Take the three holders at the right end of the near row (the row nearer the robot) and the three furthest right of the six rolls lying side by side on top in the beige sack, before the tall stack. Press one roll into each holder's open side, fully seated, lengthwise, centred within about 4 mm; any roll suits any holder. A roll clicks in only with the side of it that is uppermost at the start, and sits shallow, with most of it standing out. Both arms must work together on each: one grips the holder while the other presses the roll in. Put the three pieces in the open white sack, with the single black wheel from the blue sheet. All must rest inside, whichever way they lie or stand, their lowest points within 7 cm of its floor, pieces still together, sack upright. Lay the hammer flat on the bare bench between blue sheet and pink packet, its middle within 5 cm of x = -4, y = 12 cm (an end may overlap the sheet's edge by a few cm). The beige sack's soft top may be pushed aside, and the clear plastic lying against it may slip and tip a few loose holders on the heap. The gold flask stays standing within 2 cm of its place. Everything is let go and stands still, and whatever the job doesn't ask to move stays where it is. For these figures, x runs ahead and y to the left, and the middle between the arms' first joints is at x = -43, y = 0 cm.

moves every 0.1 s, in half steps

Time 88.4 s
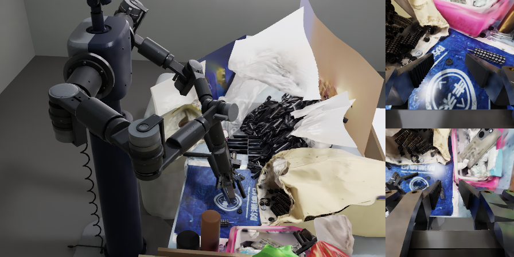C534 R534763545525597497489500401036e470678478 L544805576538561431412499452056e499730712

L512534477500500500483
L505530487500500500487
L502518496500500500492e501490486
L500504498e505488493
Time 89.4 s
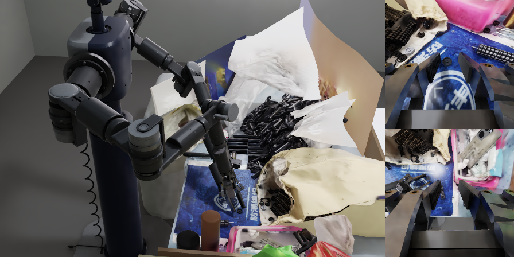C534 R534763545525597497489500401036e470678478 L545812573537562431412499452035e498728706

L506508497502500500494
L502500500500500500494
L500500500500500500495
L502500500500500500494
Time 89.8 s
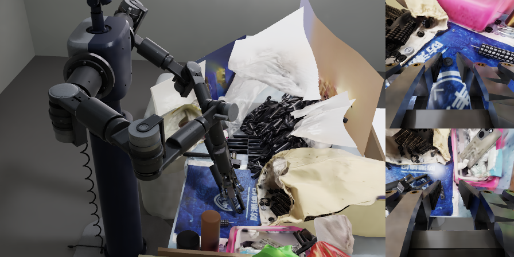C534 R534763545525597497489500401036e470678478 L545812573537562431412499452028e498728705

L500500500500500500494
L500500502500500500494
L500500500500500500494
L502500500500500500494
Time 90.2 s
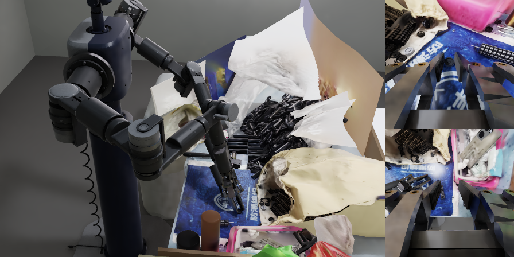C534 R534763545525597497489500401036e470678478 L545812573537562431412499452020e498728705

L500500500500500500494
L500500502500500500494
L498500500500500500495
L500500500500500500495
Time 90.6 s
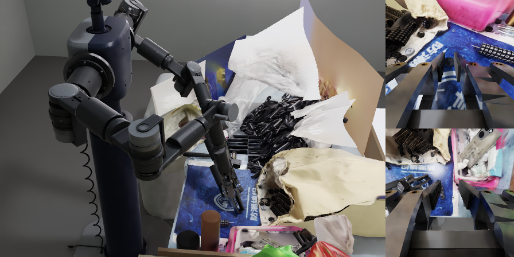C534 R534763545525597497489500401036e470678478 L545812573537562431412499452017e498728705

L500500498500500500507
hold
hold
L495478509
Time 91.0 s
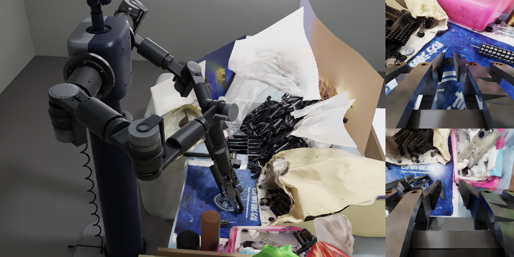C534 R534763545525597497489500401036e470678478 L544811572537562431412499452017e498727706

L492456519
L485436528500498504500
L487432546503494506500
L484438578511484511500
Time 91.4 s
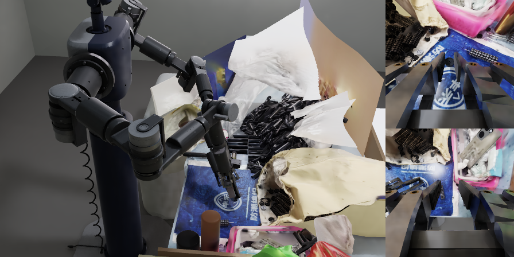C534 R534763545525597497489500401036e470678478 L541800581537566435414497448017e503724715

L483448608520474518500
L478448617522470520500
L481448623524468522500
L479452623524470522500
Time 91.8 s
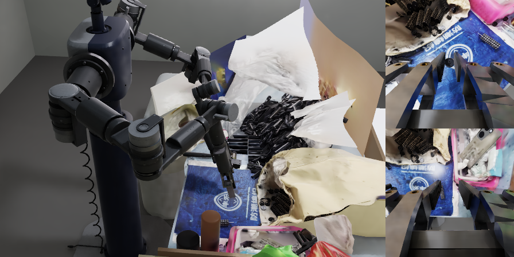C534 R534763545525597497489500401036e470678478 L536792604538581455427495431017e508718723

L481452623522470522500
L479458621520472522500
L475464623521472524500
L469472622517476526500
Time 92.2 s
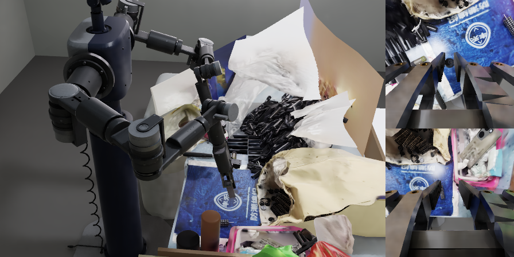C534 R534763545525597497489500401036e470678478 L529783635527594479447497415017e512710732

L469478622517478524500
L463488627515478527500
L461492627513480527505
L459496629513480527500
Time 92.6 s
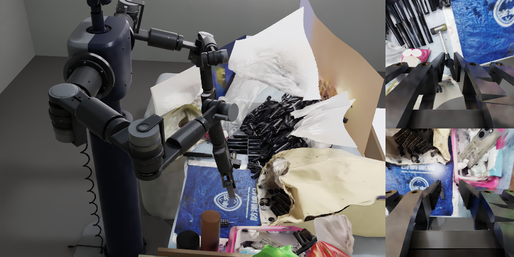C534 R534763545525597497489500401036e470678478 L520780662509599493461497408017e512708746

L459496629513480527500
L455498629513480529500
L457498629513480529500
L455498629511480529500
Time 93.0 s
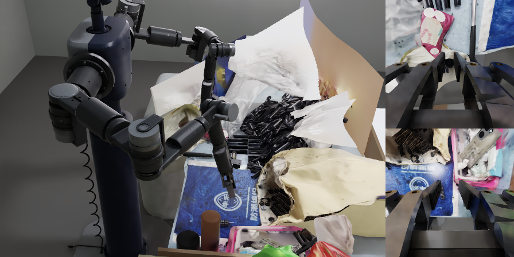C534 R534763545525597497489500401036e470678478 L510779689488599503475500403017e508709763

L457500629511480529500e459520585
L453508624513482525500e454526579
L444516613510484523500
L432536596508488517500
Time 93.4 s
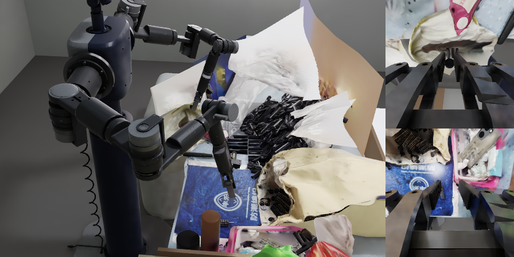C534 R534763545525597497489500401036e470678478 L499781714469595508486504401017e498713780

L424554582505492512500
L414572565503496506500
L413588551
L426594538
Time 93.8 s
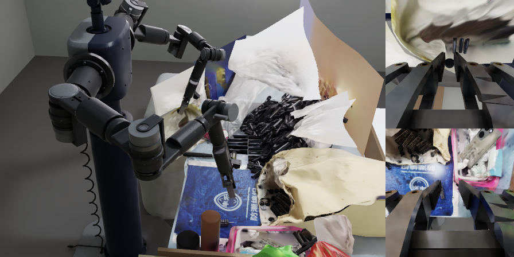C534 R534763545525597497489500401036e470678478 L483797726467594508488505401017e485720793

L443596530500500500500e440546526
L462602522e445548514
L469608513500500500500
L473610511502500498500
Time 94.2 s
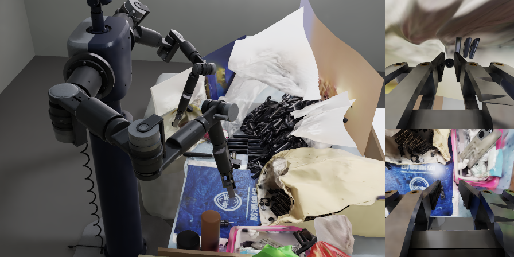C534 R534763545525597497489500401036e470678478 L476819729469595508489504401017e475728796

L475610509500500498500
L479592508
L481574510500498498500
L488560505
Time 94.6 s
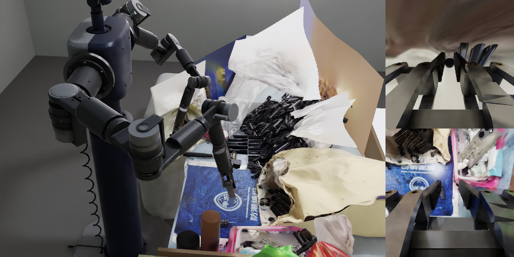C534 R534763545525597497489500401036e470678478 L474837731471596507489504401017e469733796

L489552507502500498500
L492546505
L490540503500500498500e479518496
L496522502e482514500
